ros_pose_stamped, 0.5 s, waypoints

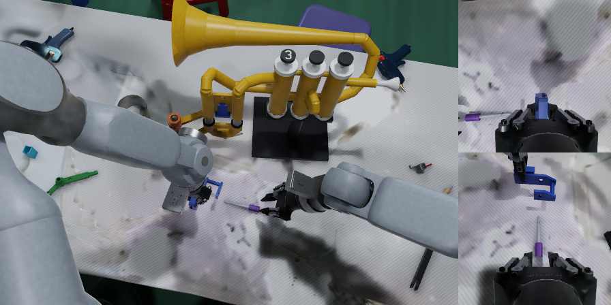R 412 38 48, 4 52 -85, 100 -4 3, 27. L 380 210 69, 3 2 -100, 11 99 2, 21. Camera 95 58 1046, 41 9 -91, 21 -98 0
right_pose: {position: {x: 0.4117, y: 0.0384, z: 0.0480}, orientation: {x: -0.690, y: -0.670, z: -0.205, w: 0.181}}
right_gripper: {position: 0.0271}
left_pose: {position: {x: 0.3801, y: 0.2101, z: 0.0690}, orientation: {x: 0.057, y: 0.998, z: 0.010, w: 0.014}}
left_gripper: {position: 0.0206}

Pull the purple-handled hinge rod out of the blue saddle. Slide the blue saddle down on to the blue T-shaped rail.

right_pose: {position: {x: 0.3757, y: 0.0525, z: 0.1223}, orientation: {x: -0.560, y: -0.728, z: -0.359, w: 0.168}}
right_gripper: {position: 0.0280}
left_pose: {position: {x: 0.3530, y: 0.2155, z: 0.0996}, orientation: {x: 0.170, y: 0.973, z: -0.151, w: 0.025}}
left_gripper: {position: 0.0000}
